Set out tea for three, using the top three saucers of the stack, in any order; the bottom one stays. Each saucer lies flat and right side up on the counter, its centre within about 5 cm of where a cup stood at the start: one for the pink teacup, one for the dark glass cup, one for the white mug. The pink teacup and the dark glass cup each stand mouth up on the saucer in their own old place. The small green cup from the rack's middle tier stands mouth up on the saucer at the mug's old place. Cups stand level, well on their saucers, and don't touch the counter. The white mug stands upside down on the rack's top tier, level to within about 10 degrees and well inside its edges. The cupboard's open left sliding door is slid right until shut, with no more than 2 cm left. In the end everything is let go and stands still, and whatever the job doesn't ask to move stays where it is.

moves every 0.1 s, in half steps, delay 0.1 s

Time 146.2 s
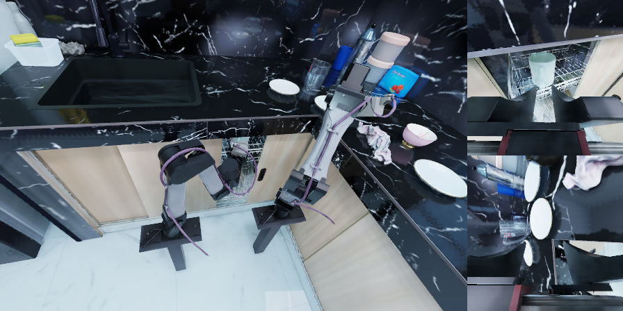C546 R603588407562545565508578438086 L519649406518484597598502482033

R547464488471478448500
R545464490469476449500
R545466490467476451500
R543464492467476451500
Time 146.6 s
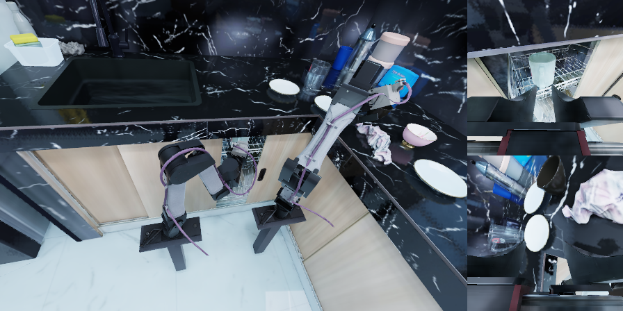C546 R613586405569539561528563428086 L519649406518484597598502482033

R543464492467478449500
R541462492467480449500
R543464490467482449500
R543464490467484453500
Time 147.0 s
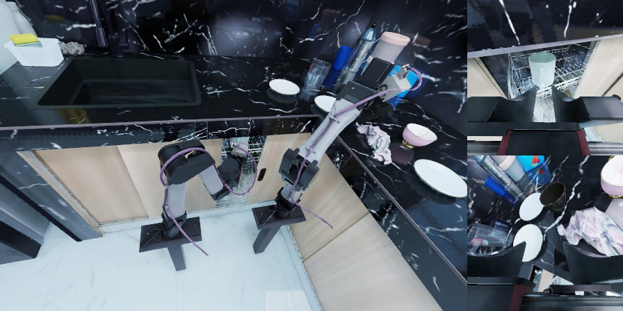C546 R623584405573534560545542421086 L519649406518484597598502482033

R535464487470484457500
R525468492475486464500
R519468492481488468500
R515466493485490471500
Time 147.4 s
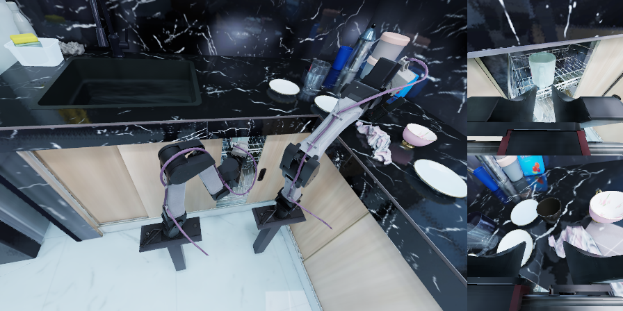C546 R631582404576529559555520419086 L519649406518484597598502482033

R513470493486490475500
R512476495486492477500
R512476497488492479500
R510476495490492481500
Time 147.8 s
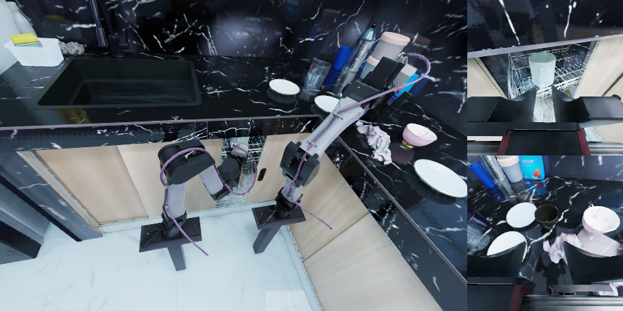C546 R634580403577525559559508419086 L519649406518484597598502482033

R511480493490494483500
R508484497493494487500
R504488500495494490500
R500490500497494494500
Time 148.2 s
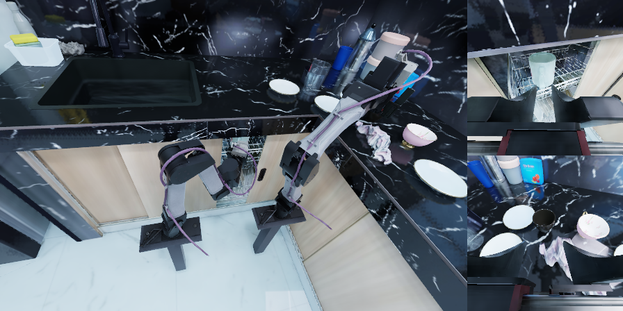C546 R636578402578522558560501420086 L519649406518484597598502482033

R500492500498496496500
R498494500
R498494500
R498492500
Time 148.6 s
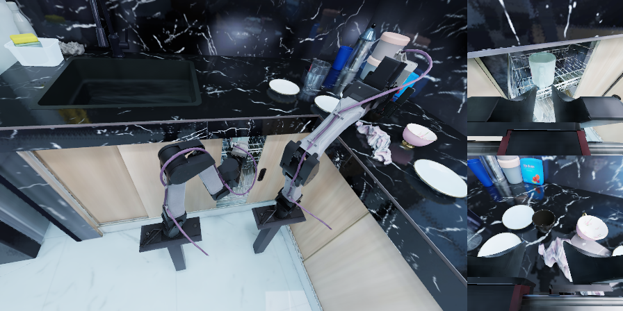C546 R636578402578522559560499420086 L519649406518484597598502482033

R498492500
R496492500
R498492498
R498492498
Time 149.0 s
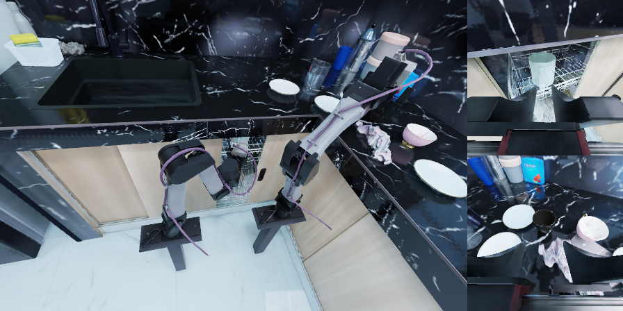C546 R636578403577522560561498421086 L519649406518484597598502482033

R498492498
R498494498
hold
hold
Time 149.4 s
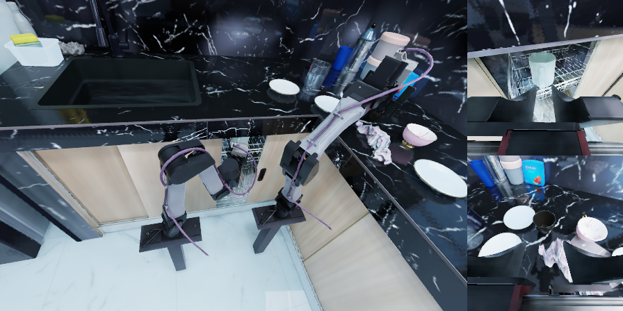C546 R636577402577521560561498421086 L519649406518484597598502482033

hold
R507508505
R513514513
R531534527
R546562540498500504500
R541570534495500509500
